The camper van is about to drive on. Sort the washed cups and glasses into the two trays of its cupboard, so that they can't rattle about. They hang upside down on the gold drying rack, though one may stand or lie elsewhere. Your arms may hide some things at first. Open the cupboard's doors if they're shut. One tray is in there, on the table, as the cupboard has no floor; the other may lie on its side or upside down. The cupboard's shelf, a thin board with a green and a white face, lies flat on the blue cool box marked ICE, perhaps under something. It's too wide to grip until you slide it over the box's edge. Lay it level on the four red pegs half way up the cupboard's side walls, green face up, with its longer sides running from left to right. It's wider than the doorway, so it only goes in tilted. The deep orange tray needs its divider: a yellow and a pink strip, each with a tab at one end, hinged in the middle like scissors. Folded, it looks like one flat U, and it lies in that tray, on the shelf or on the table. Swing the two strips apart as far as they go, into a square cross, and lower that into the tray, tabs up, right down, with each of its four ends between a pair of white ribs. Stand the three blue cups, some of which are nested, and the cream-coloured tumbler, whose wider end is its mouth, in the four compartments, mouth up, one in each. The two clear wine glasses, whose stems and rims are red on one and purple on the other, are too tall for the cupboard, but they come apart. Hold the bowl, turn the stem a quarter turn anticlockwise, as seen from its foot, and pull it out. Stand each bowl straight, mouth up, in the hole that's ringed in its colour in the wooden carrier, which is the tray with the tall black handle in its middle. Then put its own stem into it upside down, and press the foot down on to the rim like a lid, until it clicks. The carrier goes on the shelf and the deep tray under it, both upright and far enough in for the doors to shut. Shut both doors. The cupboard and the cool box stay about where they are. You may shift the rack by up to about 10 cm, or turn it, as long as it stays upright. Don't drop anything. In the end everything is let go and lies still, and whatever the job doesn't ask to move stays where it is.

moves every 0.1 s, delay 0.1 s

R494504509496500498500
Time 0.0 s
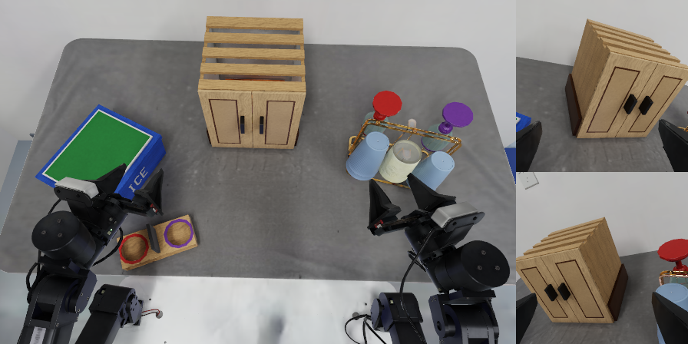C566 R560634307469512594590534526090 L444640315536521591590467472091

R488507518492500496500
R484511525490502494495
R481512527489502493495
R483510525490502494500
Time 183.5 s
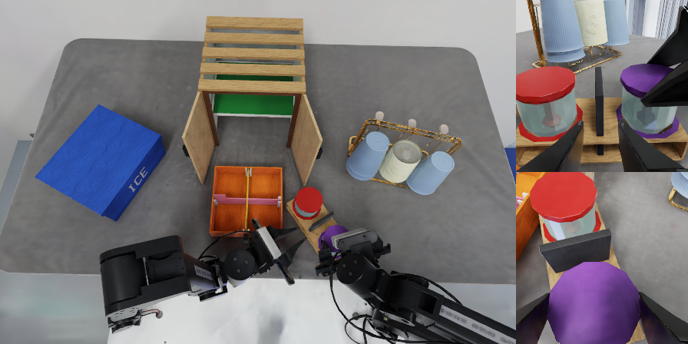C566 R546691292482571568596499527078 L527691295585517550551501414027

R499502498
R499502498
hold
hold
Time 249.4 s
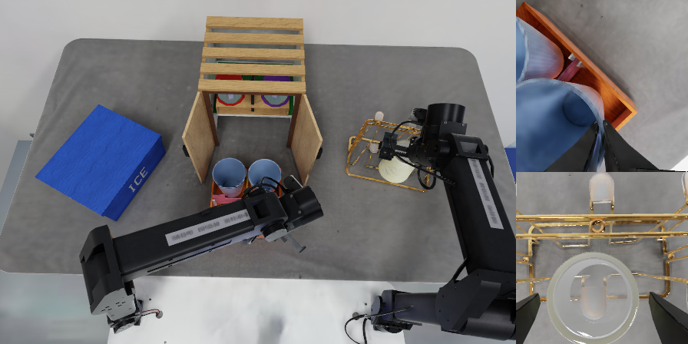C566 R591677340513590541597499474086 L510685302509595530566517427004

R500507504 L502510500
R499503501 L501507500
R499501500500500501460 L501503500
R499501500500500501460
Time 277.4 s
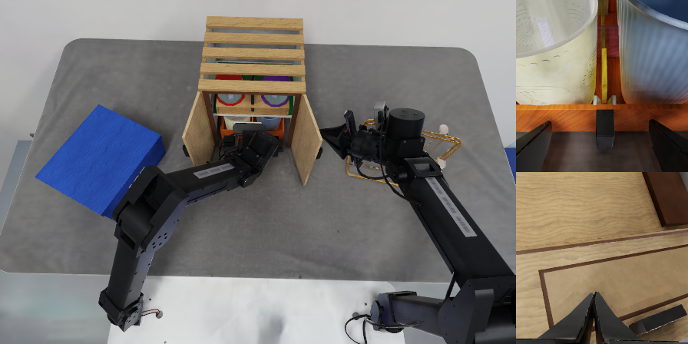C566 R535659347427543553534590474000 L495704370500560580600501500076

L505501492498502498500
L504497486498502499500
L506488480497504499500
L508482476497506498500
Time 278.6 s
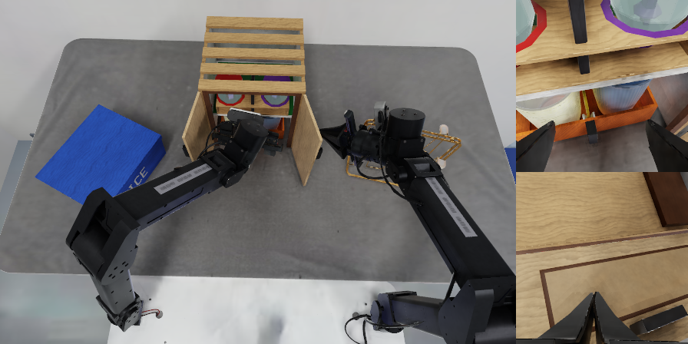C566 R535659347427543553534590474000 L498680362520558579597500475067

L510469486497517501493
L507469486497517502484
L504471484496516503485
L502470483496516502492
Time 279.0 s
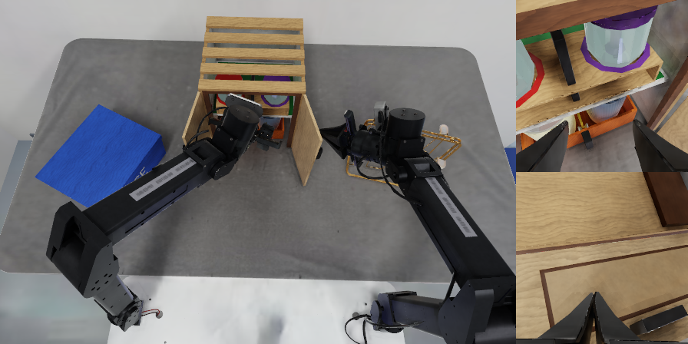C566 R535659347427543553534590474000 L498664359532559574591503458043

L504483486497512501500
L498485488496511501485
L493481487495512502485
L488471487496513501492
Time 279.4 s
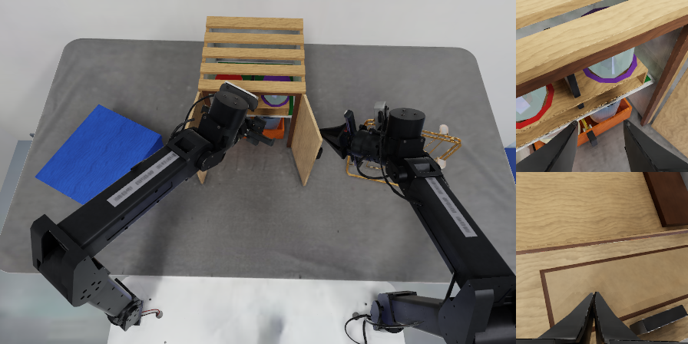C566 R535659347427543554534590474000 L495655357537561570586505449029

L485474487497513501484
L481481487496512501485
L478483488496512501492
L489489489496510500500
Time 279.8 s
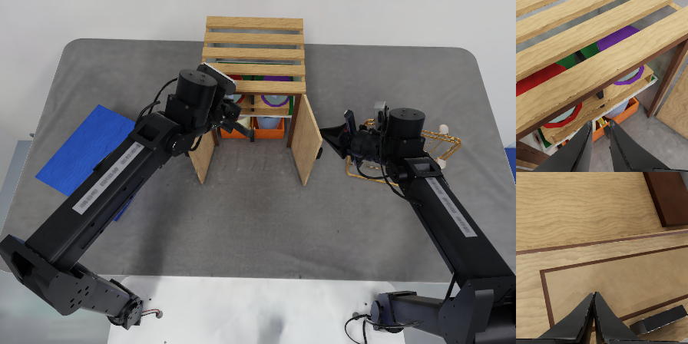C566 R535659347427543554534590474000 L484644357542562566581507442013

L488492489496510499494
L482492488496511499494
L473487489497511498500
L487491489498510498500
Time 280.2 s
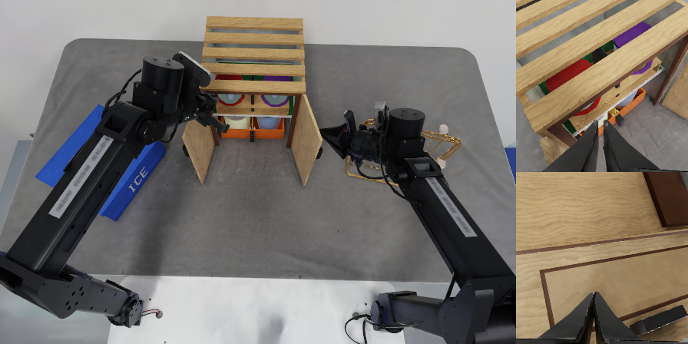C566 R535659347427543554534590474000 L474639356545563563577508437004

L487498488497511498496
L480501487497512497500
L473499488498511497500
L480510485497513497500
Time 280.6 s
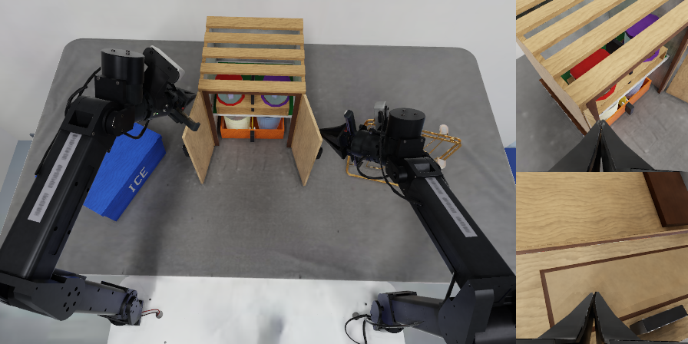C566 R535659347427543554534590474000 L462637356549563560573508432000

L484522483496515496500
L490522485496513496500
L500521486497512496500
L508522485498512495500
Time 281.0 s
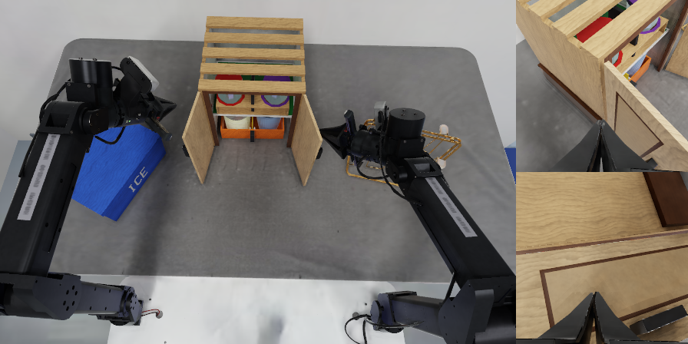C566 R535659347427543554534590474000 L454646353555565553566506425000

L510522487498510495500
L509516489498509495500
L509507491499507495500
L510506491499506495500
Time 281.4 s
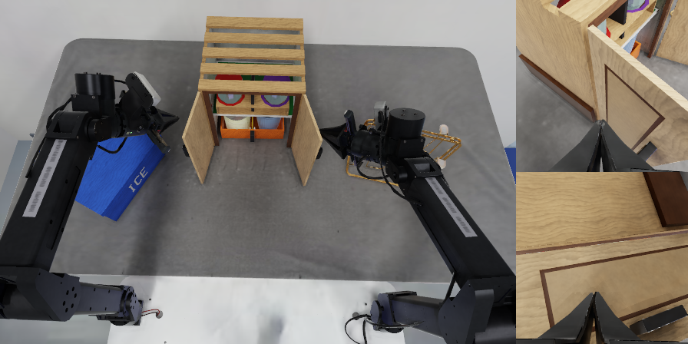C566 R535659347427543554534590474000 L454654351558565548561504421000

L512506491498506495500
L512506491498506495500
L512505491498506495500
L513506491498506495500
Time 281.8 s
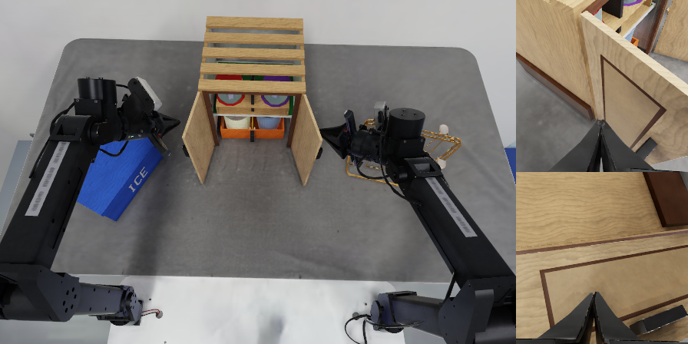C566 R535659347427543554534590474000 L454657350559566547559504420000

L513505491498506495500
L513505491498506495500
L512503491498506495500
L511501492498505495500
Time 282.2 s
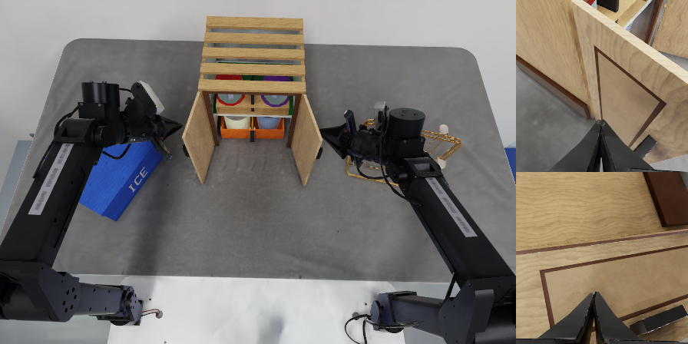C566 R535659347427543554534590474000 L455659350560565546558503419000

L511499492498505495500
L511499492498504496500
L511499492498504496500
L510499492498504496500
L507499494498503496500
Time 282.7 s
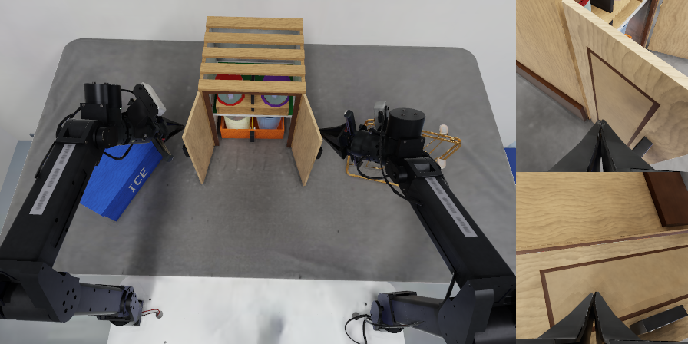C566 R535659347427543554534590474000 L457659349562565544556502417000

L505500496498502497500
L503500497
hold
hold
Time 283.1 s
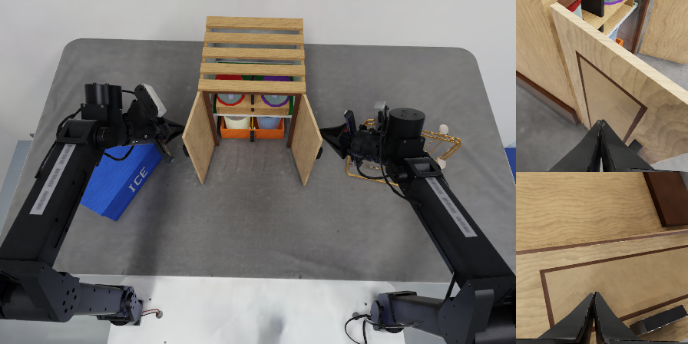C566 R535659347427543554534590474000 L458659348565564542555500416000

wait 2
R495500498 L504500499
R491500496500501500500 L509500497500499500500
R482501495500503501500 L517499497501497500500
R476501496500504501500 L521498500501495501500
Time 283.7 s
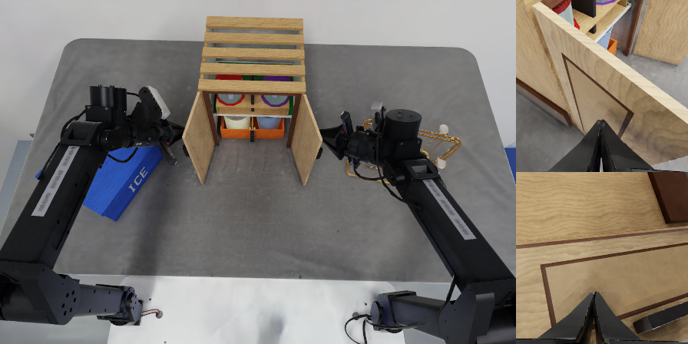C566 R531659345428542555534591475000 L462659346565564541554499416000

R470500500499505501500 L526498505501494501500
R466499503499506501500 L530498508501493500500
R466499511499506501500 L531497515501493499500
R467499517499506501500 L530498521501493499500
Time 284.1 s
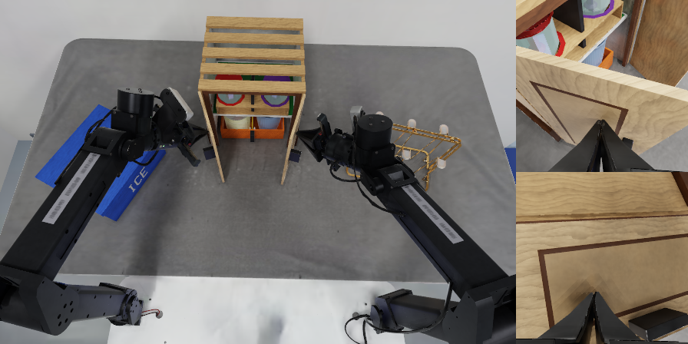C566 R518659347431543559533590473000 L474659347562564545559499419000

R473499524500506501500 L524498527501492500500
R477499527500506502500 L520497530502492500500
R484499526500506501500 L514497529502493500500
R489499523499505501500 L509497527502495500500
